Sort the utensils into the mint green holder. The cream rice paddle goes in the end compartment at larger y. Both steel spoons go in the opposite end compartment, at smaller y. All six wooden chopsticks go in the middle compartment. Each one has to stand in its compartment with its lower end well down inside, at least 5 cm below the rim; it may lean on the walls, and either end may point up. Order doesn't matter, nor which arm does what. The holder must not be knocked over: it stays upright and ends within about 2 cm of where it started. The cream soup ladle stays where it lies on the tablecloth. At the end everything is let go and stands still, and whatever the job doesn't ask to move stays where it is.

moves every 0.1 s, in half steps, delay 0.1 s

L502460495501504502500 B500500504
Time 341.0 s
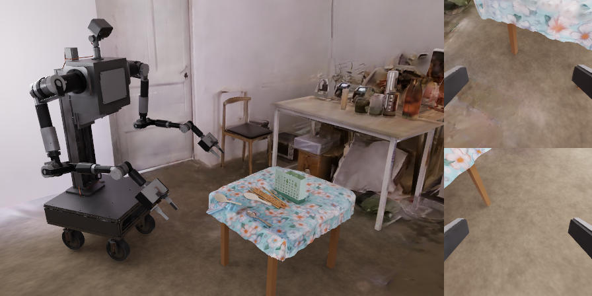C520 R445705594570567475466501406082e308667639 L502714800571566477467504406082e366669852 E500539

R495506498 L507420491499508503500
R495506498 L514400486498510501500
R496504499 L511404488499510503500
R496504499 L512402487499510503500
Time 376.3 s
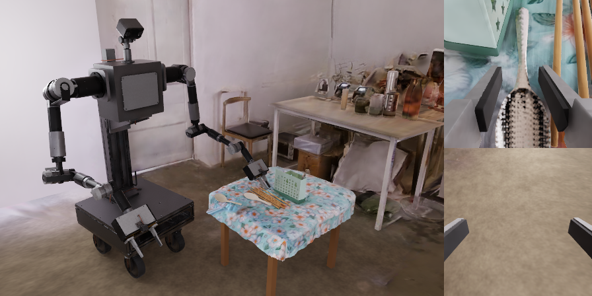C520 R434705526556567452435500424082e322667617 L570727701552570452434498425028e467666801 E500539

L497498503
hold
L494500505500500500512
L489500509500500500512
L482500516
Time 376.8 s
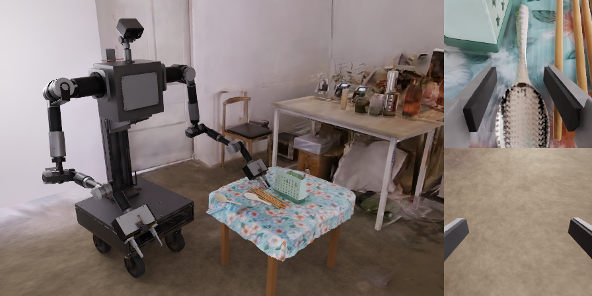C520 R434705526556567452435500424082e322667617 L569727702552571452434498425038e466666802 E500539

L476500518
L476500518
L480502517
L488502510
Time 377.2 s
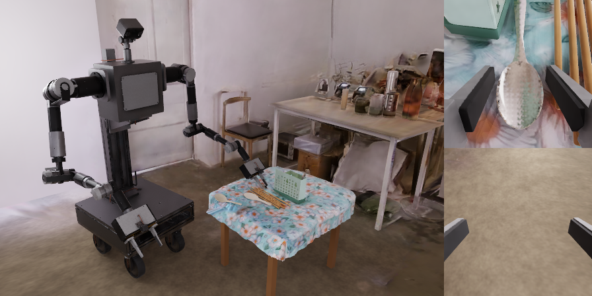C520 R434705526556567452435500424082e322667617 L565726705552570452433499426039e463666805 E500539

L494504505
L497504503500500500495
L497504503500500500495
L497504503500500500489
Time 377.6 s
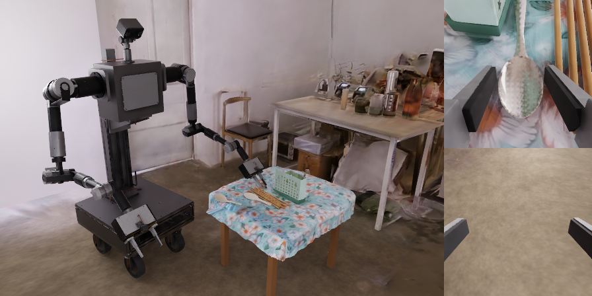C520 R434705526556567452434500424082e322667617 L564726706553570452433499426036e461666806 E500539

L498504501500500500489
L502460496500498503489
L508414493500498503495
L506436492499500498495
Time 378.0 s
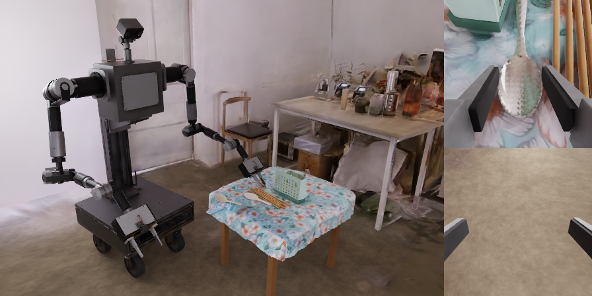C520 R434705526556567452435500424082e322667617 L563723707551572453434498425033e462666806 E500539

L505480496499502498495
L500500500500500500505
hold
hold
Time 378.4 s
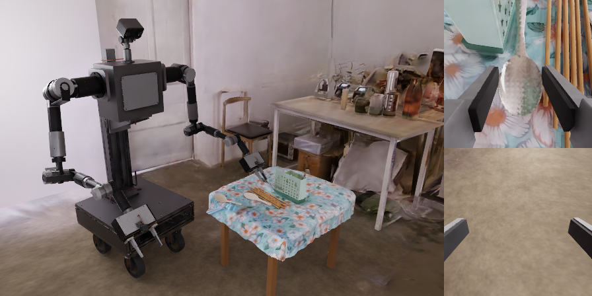C520 R434705526556567452435500424082e322667617 L564717706552571452434498425033e464665807 E500539

hold
hold
L499454490
L501410480
L515396469508514493500
